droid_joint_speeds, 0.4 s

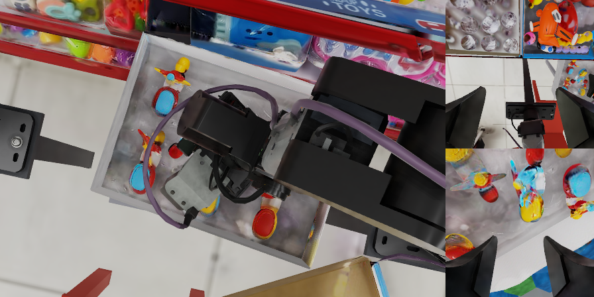R joints 78 125 36 18 -3 -70, 89 -20 92, 2 32 -95, 52 81 28, 58. L joints 12 86 109 -87 5 9, 276 360 538, 45 1 -89, 3 -100 1, 87. Camera -5 5 948, 7 -2 -100, 22 -98 4

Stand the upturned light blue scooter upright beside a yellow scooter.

[-0.03, 0.03, -0.03, -0.12, -0.04, -0.30, 0.34, 0.00, 0.00, 0.00, 0.00, 0.00, 0.00, 0.00]
